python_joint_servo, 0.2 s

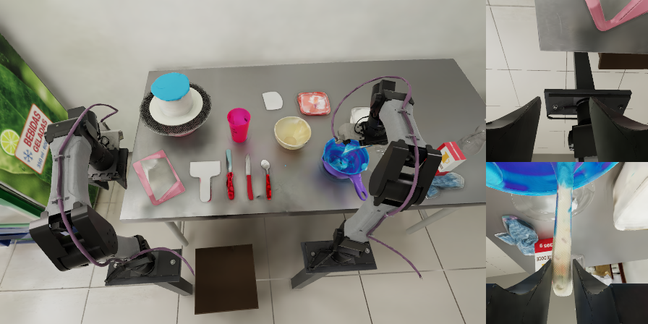R joints -18 99 85 -64 14 -107, 331 -494 156, 12 -29 -95, 99 -1 13, 20. L joints 16 79 75 -80 2 15, 201 372 180, 13 0 -99, 2 -100 0, 50. Camera -169 12 890, 51 -3 -86, -6 -100 0
right.servo_j([-0.313, 1.727, 1.475, -1.109, 0.245, -1.875])
right.gripper.move(0.020)
left.servo_j([0.282, 1.371, 1.311, -1.391, 0.037, 0.266])
left.gripper.move(0.050)

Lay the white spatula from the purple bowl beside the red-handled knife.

right.servo_j([-0.324, 1.515, 1.408, -1.041, 0.238, -1.844])
right.gripper.move(0.000)
